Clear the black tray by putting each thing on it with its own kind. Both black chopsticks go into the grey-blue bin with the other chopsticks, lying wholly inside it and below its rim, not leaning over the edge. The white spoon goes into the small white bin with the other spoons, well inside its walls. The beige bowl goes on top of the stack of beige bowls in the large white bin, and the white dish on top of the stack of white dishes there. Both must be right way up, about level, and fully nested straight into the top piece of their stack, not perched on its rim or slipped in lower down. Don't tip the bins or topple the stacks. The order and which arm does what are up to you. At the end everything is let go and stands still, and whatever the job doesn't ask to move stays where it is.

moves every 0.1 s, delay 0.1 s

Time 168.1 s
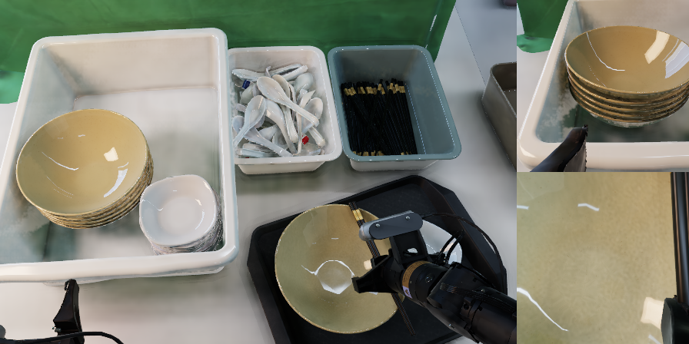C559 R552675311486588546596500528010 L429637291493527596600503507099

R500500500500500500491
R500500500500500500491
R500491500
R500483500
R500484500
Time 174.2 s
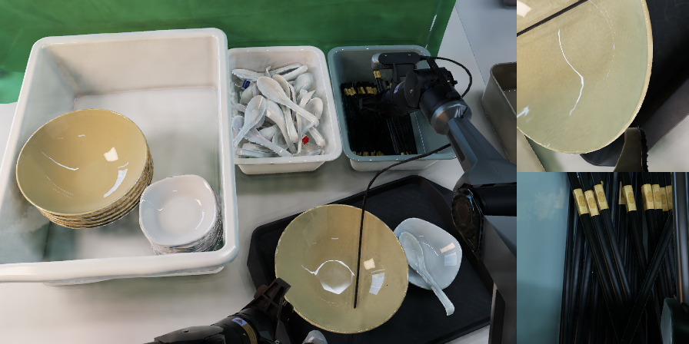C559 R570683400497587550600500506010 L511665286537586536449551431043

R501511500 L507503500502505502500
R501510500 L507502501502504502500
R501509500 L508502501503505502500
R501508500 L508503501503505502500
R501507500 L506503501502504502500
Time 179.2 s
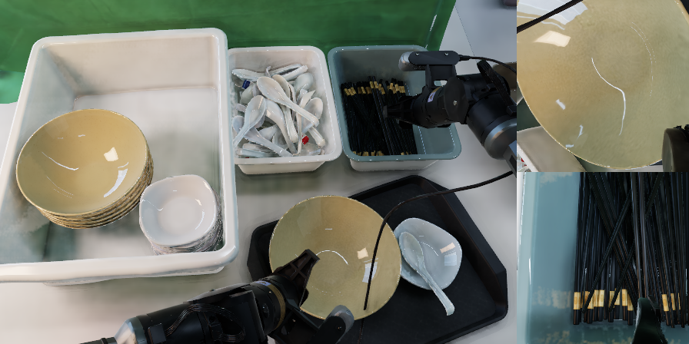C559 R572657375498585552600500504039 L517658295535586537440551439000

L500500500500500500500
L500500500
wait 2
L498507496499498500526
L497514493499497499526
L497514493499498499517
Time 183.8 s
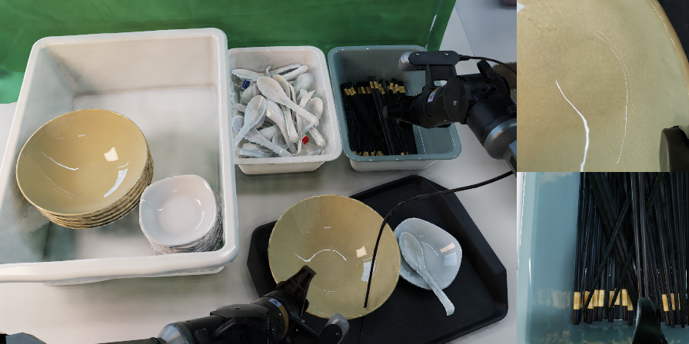C559 R572657375498585552600500504039 L519678297534586539444552435003

L500492500
L499484500
L498474500
L498464502
L498456505501499497498
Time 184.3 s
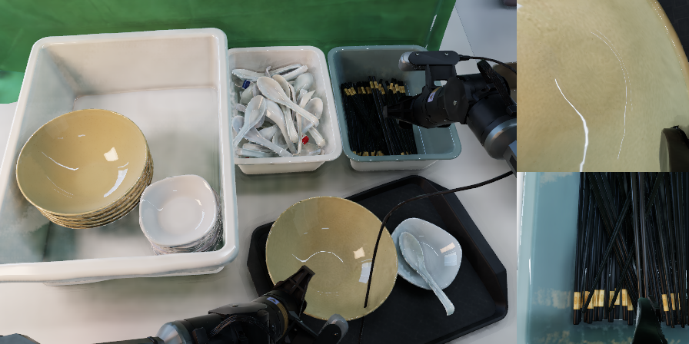C559 R572657375498585552600500504039 L517677296531588537442548434003

L501449507503500495498
L501449508503501494498
L500451508503501495498
L500458507503501495498
L501463506503501495498
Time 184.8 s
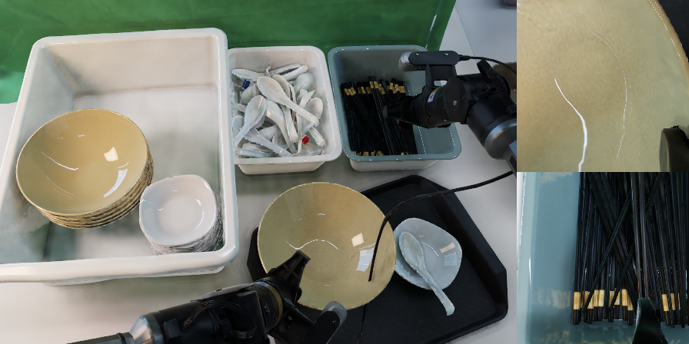C559 R572657375498585552600500504039 L514665297529588536442547433003

L504470505503501495498
L506476505503501494498
L507479504503501494498
L507480504503501494498
L507480504503501494498
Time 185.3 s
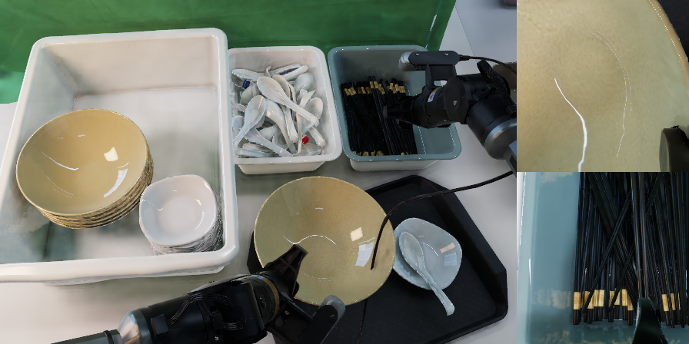C559 R572657375498585552600500504039 L513661297529589536442546433003

L507480504503501494498
L507483503503500495498
L505490502502500497498
L502495502
L501498501
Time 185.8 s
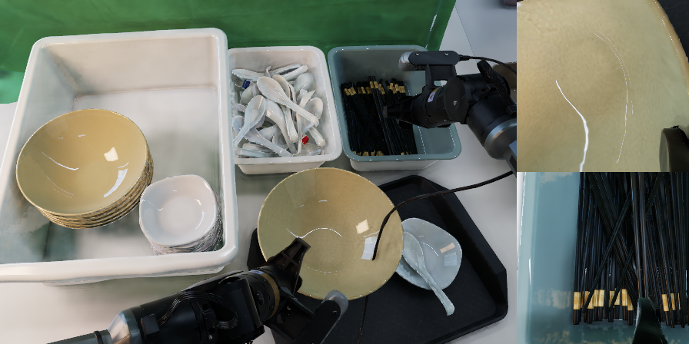C559 R572657375498585552600500504039 L515657298533587538444550434003

hold
hold
hold
hold
hold
hold
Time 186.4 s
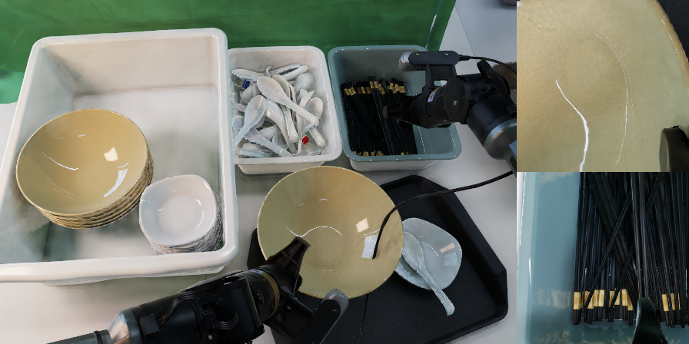C559 R572657375498585552600500504039 L515656299533586538444551434003

L494492502500499499498
L488484504500497499498
L480475507501496500498
L473472508501494501498
L468473508500493502498
L466476509500493502498
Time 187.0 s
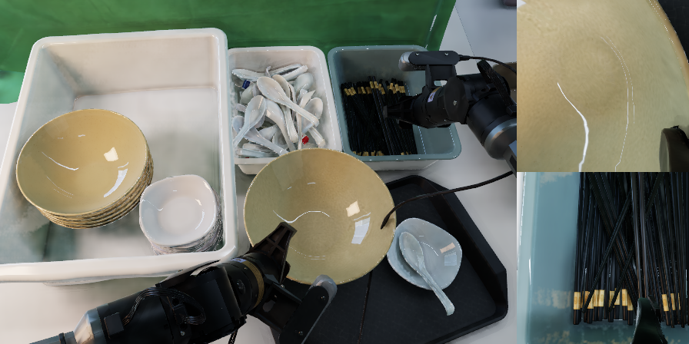C559 R572657375498585552600500504039 L509647301533584542449554433003

L464480510500492502498
L462484510500492501498
L460488511500492501498
L459492511500491501498
R500502490499499500500 L458499511500491502498
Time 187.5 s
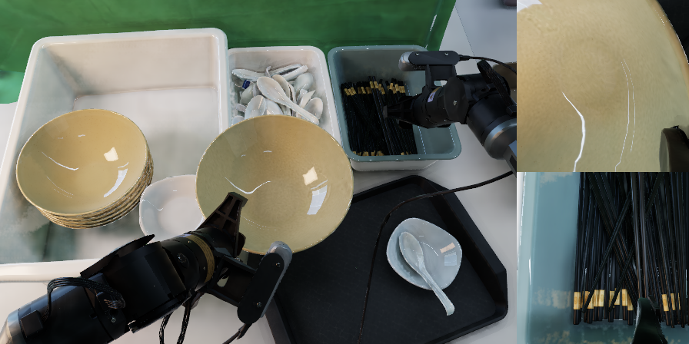C559 R572657375498585552600500504039 L495636306529582549458557429003

R501504480498498500500 L457505511499491503498
R501505470497496499508 L457508511499491503498
R501505466497495499508 L458508511499491502498
R502505464498495500507 L458508511500491501498
R503505463498496500500 L460507511500491501498
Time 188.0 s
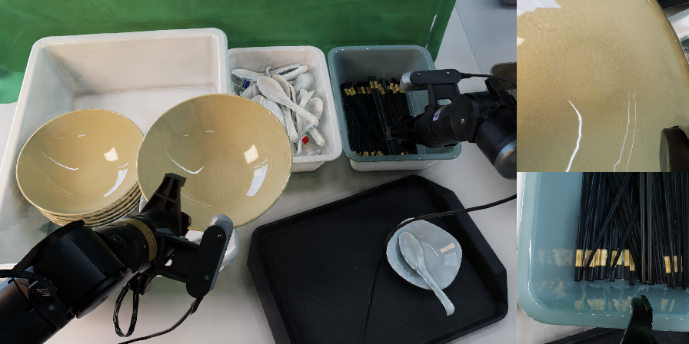C559 R572659364497588547600499509047 L476635312520581554469558425003

R503505463498496500505 L461506512501492500498
R503505464498496500500 L462506513501492500498
R503505464498496500505 L463506513501492499498
R503505464498496499500 L463505514501492499498
R503505463498496499500 L464505514501492499498
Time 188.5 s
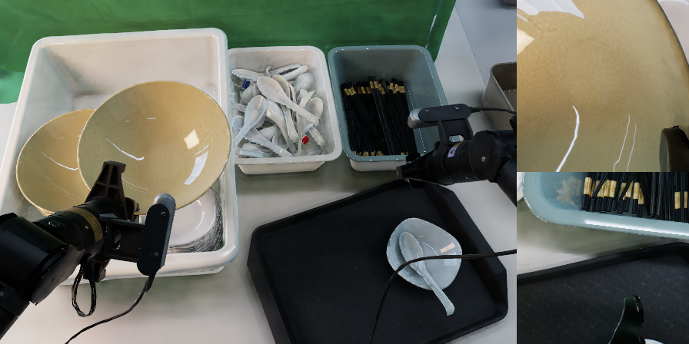C559 R574662346494591542599499516055 L458636318511580559480560422003

R503506463498496500500 L464505514502492499498
R503506462498497500500 L464506514502492499498
R503507462497497500500 L464506514502492499498
R503507461497497500500 L465512514500493499498
R503507460497497500500 L467518515498494499498
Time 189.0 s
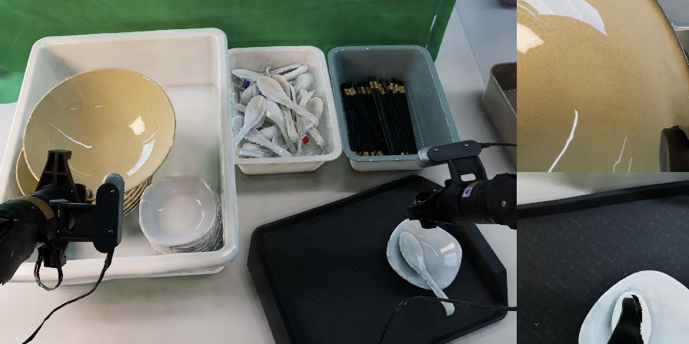C559 R575664330492592539598499521056 L441636323502578562491562422003

R502507461497497500500 L473527513495496499498
R502506466497497500500 L480532511494497498498
R502505473497498500500 L487530509494499498498
R501505478497498500500 L491527507495500498498
R501504482 L494523506495500498498
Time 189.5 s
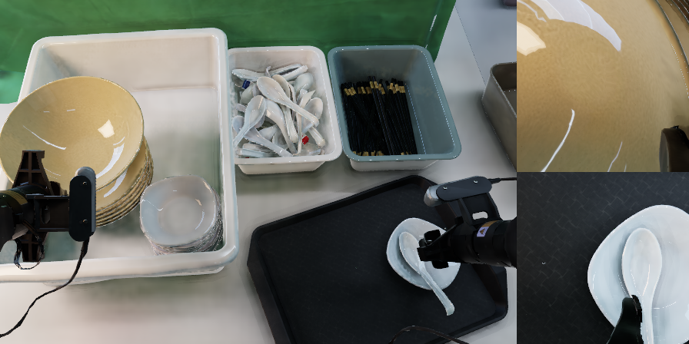C559 R576665316491593535597500525056 L430644326498581558496558419003

R501504484 L496521505496500498498
R501503487 L497520504496500498498
R501503489498500500500 L498518504497500498498
R501503493 L499515503497499498498
R501503493 L499514502497499498498
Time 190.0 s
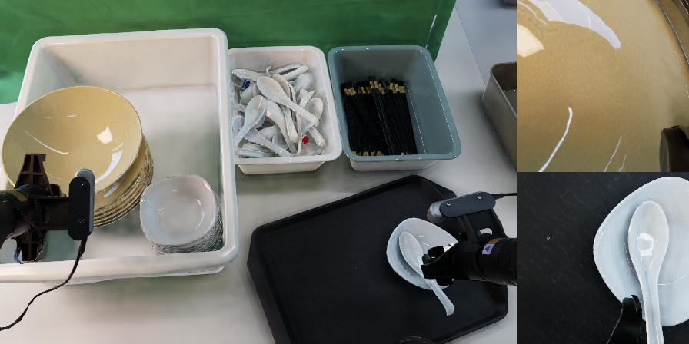C559 R576666310491594534596500527056 L427649328498583555495555417003

R501503492 L499515502497499498498
R501503491499499500500 L498516502497499498498
R501502492 L499515502497500498498
R500502495 L500512502497500498498
R500502498 L502510501
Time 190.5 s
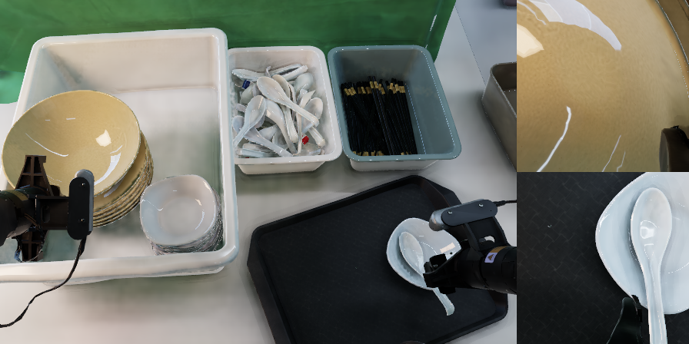C559 R576667307491594534596499528056 L426651328498584554496554416003

L502509501
L502508501
L502508501
L502506500
L501505500
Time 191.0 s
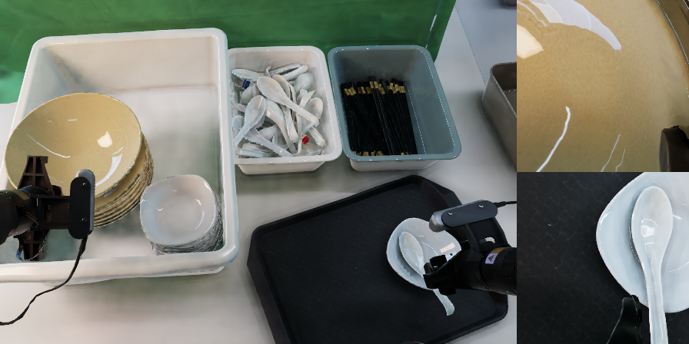C559 R576667307491594534596500528056 L426653328499585553497553415003

L501503500
hold
hold
hold
hold
R502508494499499500488 L499505501
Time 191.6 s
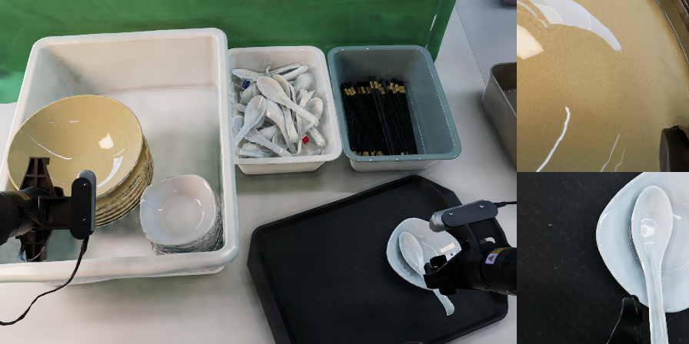C559 R577667307491594534596500527056 L426654328499585552497552415003

R504514488499499500488 L498509503
R506521483499498499494 L498511504
R507523483501497499500 L499509503
R506524487503497499500 L499505502
R505525491504498499500 L499503502
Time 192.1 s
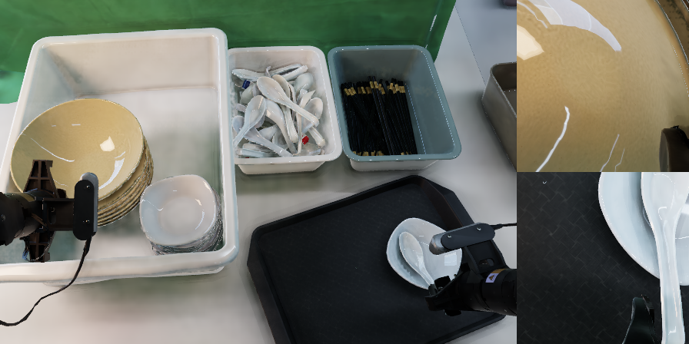C559 R578676299490595528596501530045 L426657329499586552497552415003

R504523497504499499500
R503522501504499499500
R502516504504500500500 L500501500500500501534
R502512505503500500500 L500501500500500501534
R502506505 L500502498500500500523
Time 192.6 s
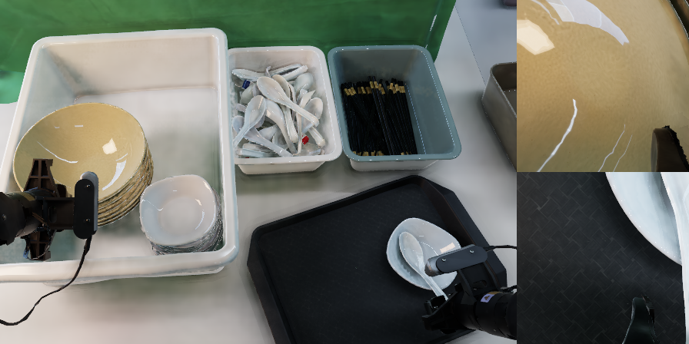C559 R579685297489595530595501531045 L426657331499584554497554416022

R502502505 L500504495498500500505
R502500504 L501498490497501500500
R501500503 L501492486497501500500
R501500503 L501484482497501500500
R501500503 L501479481497501500500
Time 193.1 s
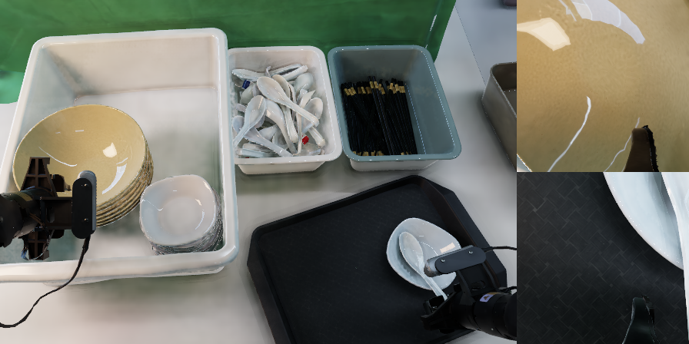C559 R579686297489594531595501532045 L426655329499584555497555416036

R501500502 L504474482
R501501502 L508473481
R500500501500500500460 L518480482499502500500
R500500500500500500460 L529489483500503499500
R500499500500500500472 L536496485501504499500
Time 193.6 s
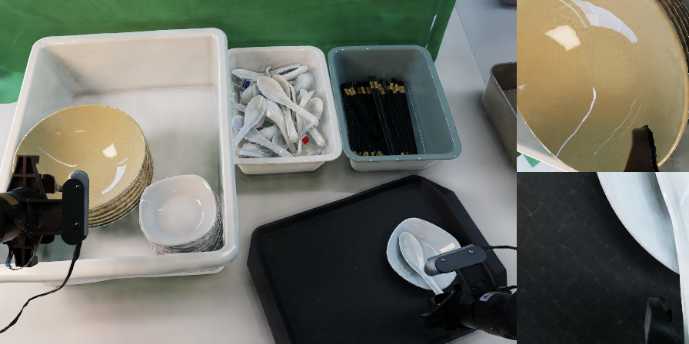C559 R580686298489594532595500531021 L430644324500583556496556417036

R500500500500500500488 L538500486500504499500
R500500500500500500489 L537504485500503499495
R500500500500500500489 L536504486500503499495
R500490500 L535504486501503499500
R499481501 L535503487501503499500
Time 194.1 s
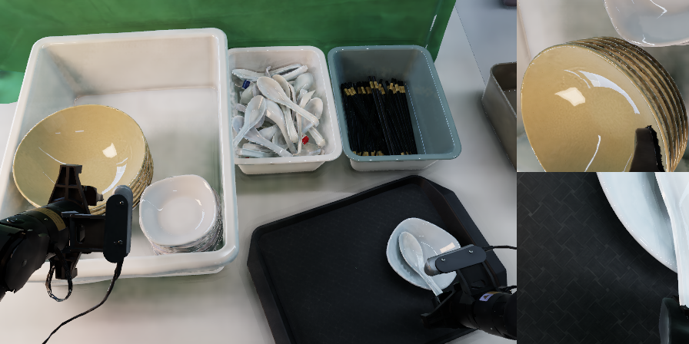C559 R580686298489594532595500531013 L446642319506581558492559419032

R497471504 L535503487501503499500
R496466508 L531502489501502500500
R497472508 L521503491501501500500
R496476508 L516504492500501501495
R495479508 L514505493499501502495
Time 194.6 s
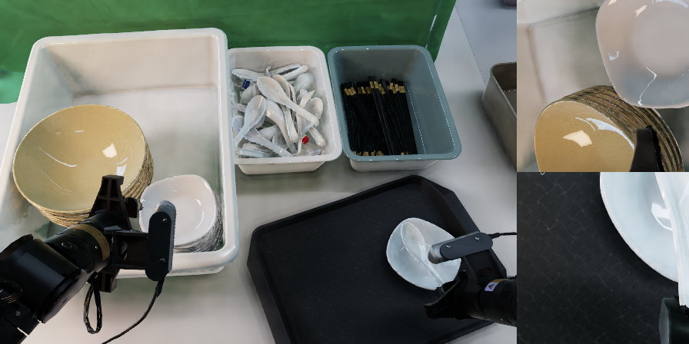C559 R578677300489595530595501531013 L461641316511578562490563423029

R495480509 L513506493
R497482508 L511506495499500502500
R498486506 L508506496
R498488505 L506505497
R498488505 L506505497499500502500
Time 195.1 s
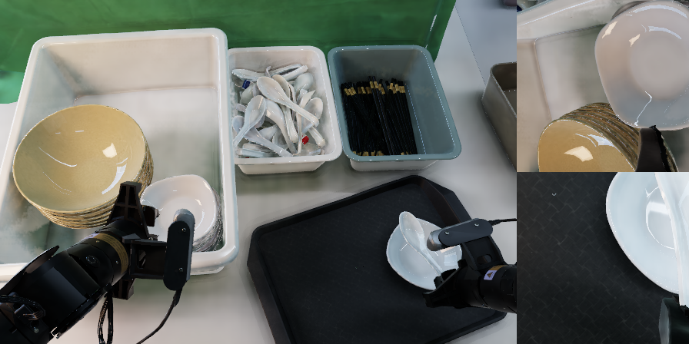C559 R576672302489595530595501531013 L466641314513577562489564424027

R498488506 L506505497
R498488506 L506505497
R498490505 L504505498499500502500
R499493503 L502504499
R500495502 L500503500
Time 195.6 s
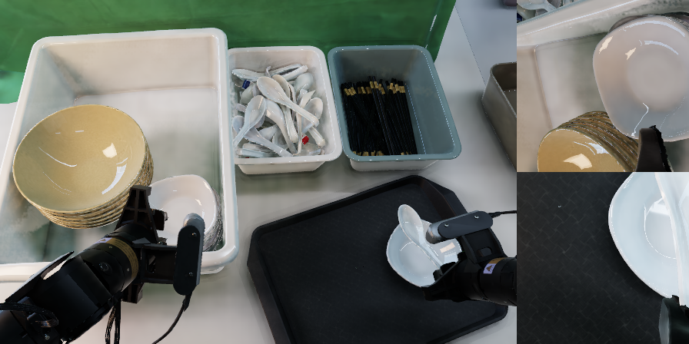C559 R575669304489594531595501531013 L469641313513577562488564424027

R501496502 L499503500
R501496502 L499504500
R501496502 L499503500
R501496502 L499503500
R501497501 L499502500
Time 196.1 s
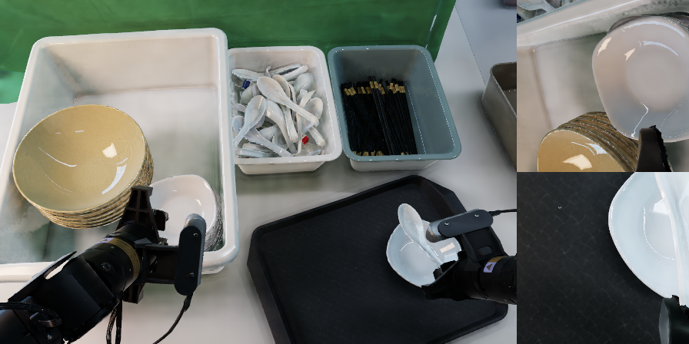C559 R575668304489594531595501531013 L469642313513577562488563424027

hold
hold
hold
hold
R495498509501501500490
R490496517502502500490
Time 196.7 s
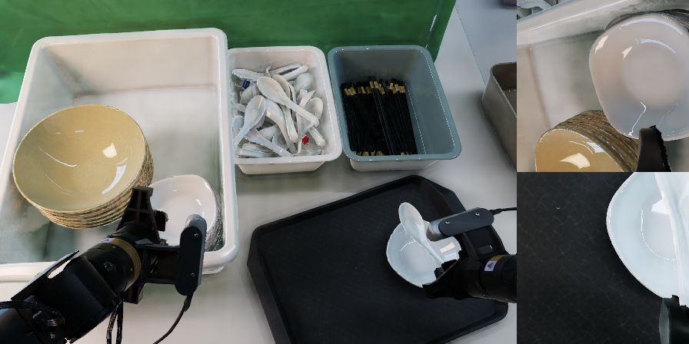C559 R575668304489594531595500531013 L469642313512578562487563423027

R485494527503504501490
R483492534504505501490
R481492538505505501490
R481491539505505501490
R481492539505505501490
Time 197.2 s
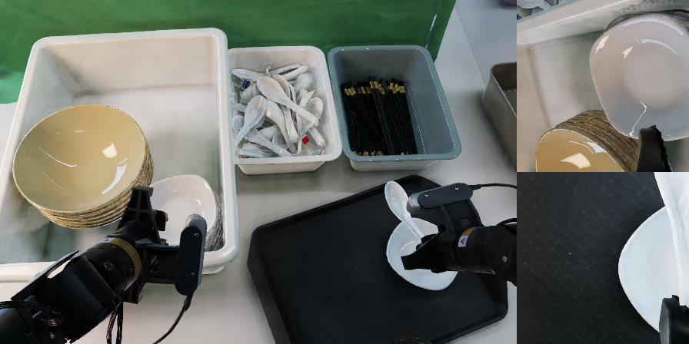C559 R569666315490594533596500527013 L469642313512578562487563423027

R481493539505505501490
R480493539505505501490
R480494539504505501490
R480494539504504501490
R480494538504504501490
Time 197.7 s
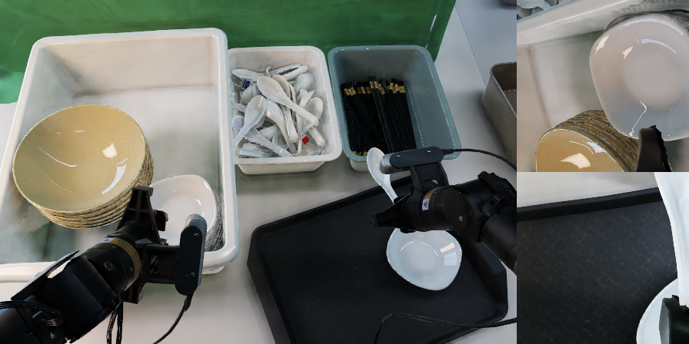C559 R560664330492593537598500520013 L469642313512578562487563423027

R480495538505503501490
R480495538505503501490
R480496538504503501490
R480496538504503501490
R480497538504503501490
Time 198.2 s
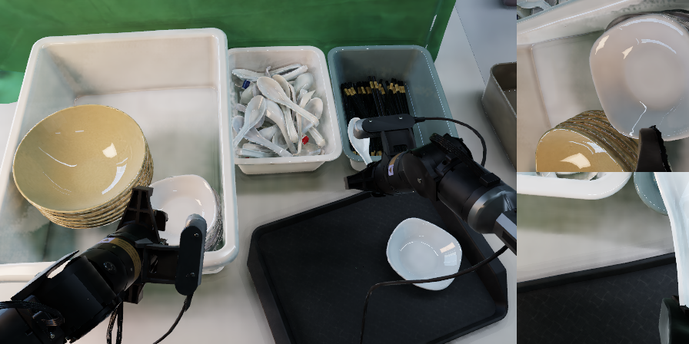C559 R552663345494591541599500516013 L469642313512578562487563423027

R481498536503503500490
R481498535502503500490
R481498535502503500490
R481499534502502500490
R482499534502502500490
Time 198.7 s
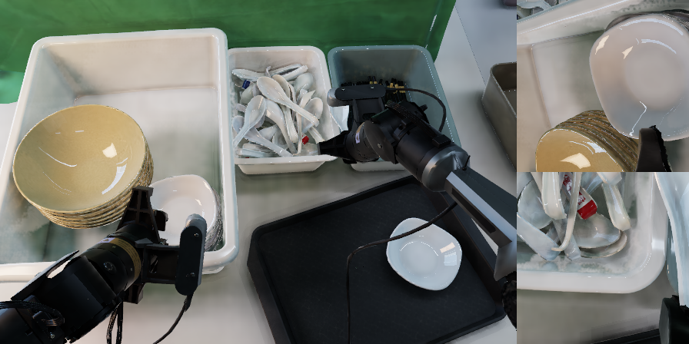C559 R543662361495589545599500512013 L469642313512578562487563423027

R482498534502502501490
R482498535502503501490
R481498535503503500490
R481498534503503500490
R482498533502502500490
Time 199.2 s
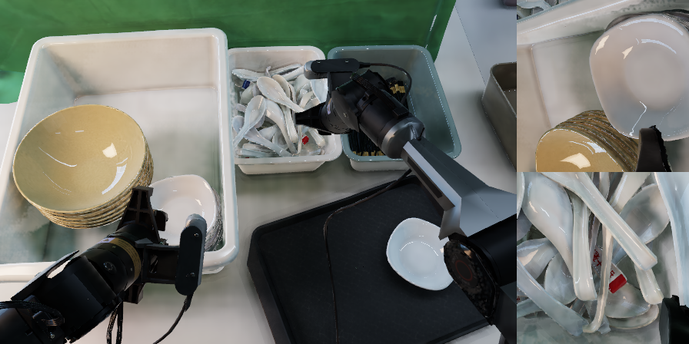C559 R533663378496588548600500508013 L469642313512578562487563423027

R482499534502502500490
R485504530 L510499499500504501500
R487510525501502500490 L520497498500507501500
R492511516 L532496497500511501500
R495509509 L538497496500513501500
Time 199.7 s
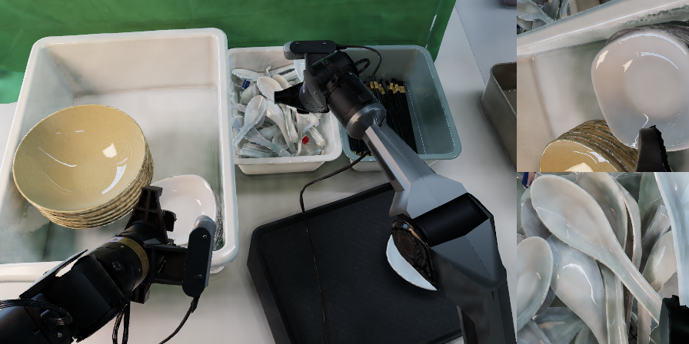C559 R526666389497587549600501505013 L473642313514578561484563424027

R498503504 L541499496499515501500
R499499503 L542500496499515500500
R500497502 L545502495500515499500
R501496502 L546504495500514498500
R501497501 L546507495500514498500
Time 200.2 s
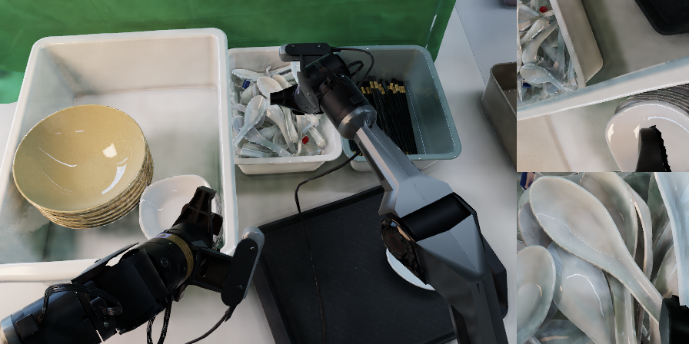C559 R525669391497587549600501505013 L489642312523579557468561428027

R501497501 L545508496500513498500
R501496501501500500521 L545510495500513498500
R501496501501500500521 L544512495500512498500
R501488498501500500515 L543514496500512498500
R502479494 L542516496500511498500
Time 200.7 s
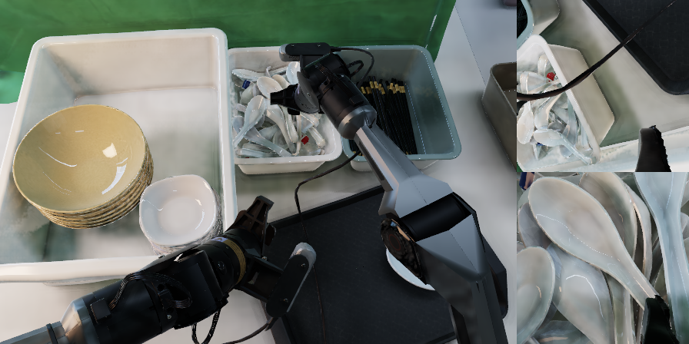C559 R525669391497587549600500505031 L506648311532580552456561434027

R509472488 L541517496500510498500
R516468485502499500500 L541518496500510498500
R526476484 L541518496500510498500
R532486486503498500500 L540518496500510498500
R538492489503498500500 L540518496500510498500
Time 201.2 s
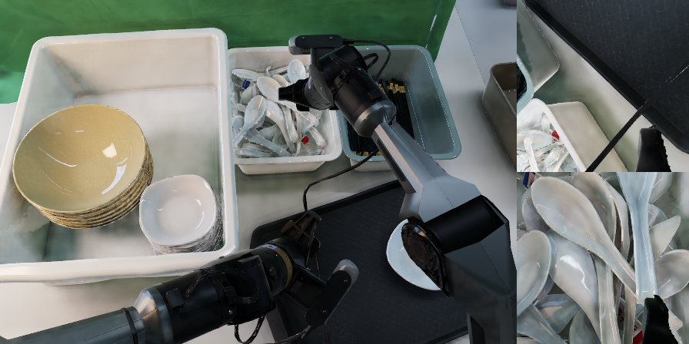C559 R530659385497587550600500505032 L522657310538580546447560439027

R539494490504498500500 L540518495500509498500
R538494490504498501500 L540518495500509498500
R537494489504498501500 L540518495500509498500
R536494489504498501500 L539517496500510498500
R536495489504498501500 L539517496500510497500
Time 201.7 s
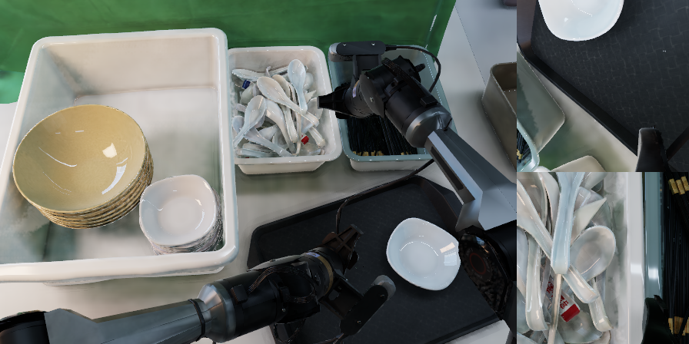C559 R546657380497585553600499507032 L537667309542581541440559446027

R535495489503498501500 L538517495500509497500
R532495490503498501500 L536515496499508497500
R525495493503499501500 L528510496499506498500
R520496494503499502500 L523507497500505498500
R517497494502499502500 L520504497500505498500
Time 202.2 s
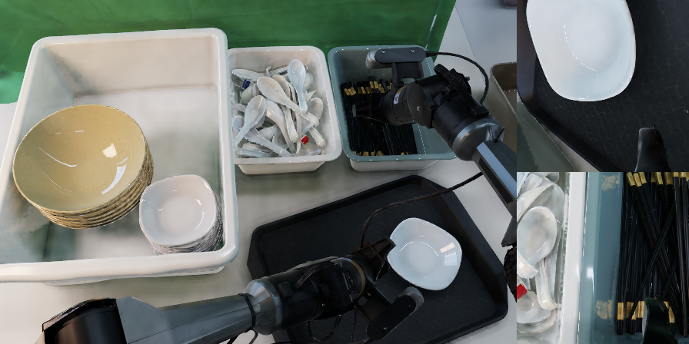C559 R560656376497583555600499508032 L550675308546581536435558452027

R516497495 L518503497500504497500
R514497495502499501500 L515502498500504497500
R511497497 L512501498500503497500
R509498497 L511499498500502498500
R509498497 L510499498500502498500
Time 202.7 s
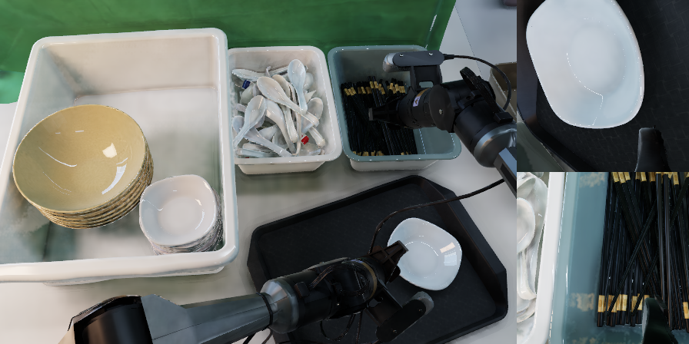C559 R565655374496583556600499510032 L555678308548581534433558455027

R509498497 L510498498500502498500
R510497497 L508499498
R508498498502500501500 L506499498
R505498499 L504498498
R502498499 L503497498
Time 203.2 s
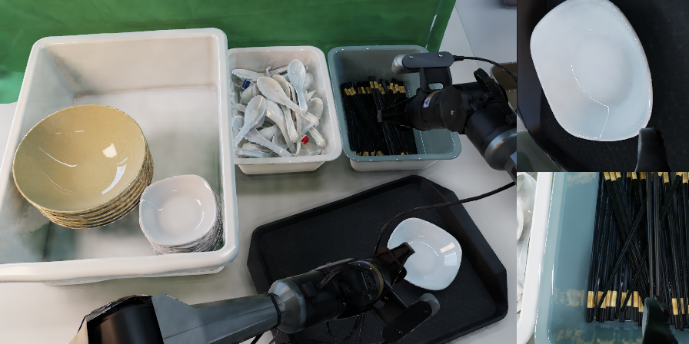C559 R569655373495582557600499510032 L557679308548581533432559456027

R501498500 L503496499
R501498500 L503496499
L503496499
L502497499
L502498499
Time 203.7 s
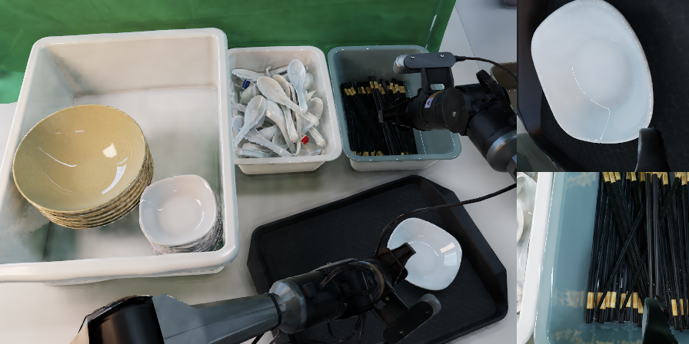C559 R569654373495582557600499510032 L558679307549581533432559456027

L501498500
L501498500
hold
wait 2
L504504504
L508510507
